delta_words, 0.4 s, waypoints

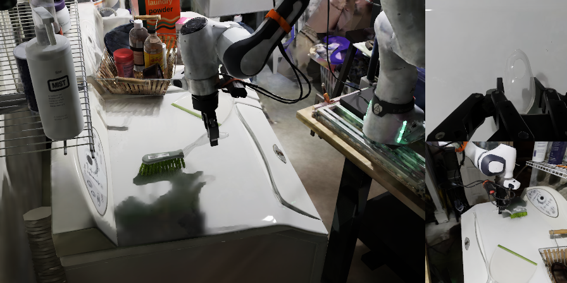R 1 832 1117, 13 99 2, 21 -1 -98, 39. Camera 920, 0 60 80, 100 0 0

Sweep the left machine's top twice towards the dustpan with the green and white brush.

R left 5 down 4 away 57 tipaway 1 tipright 2 close 39
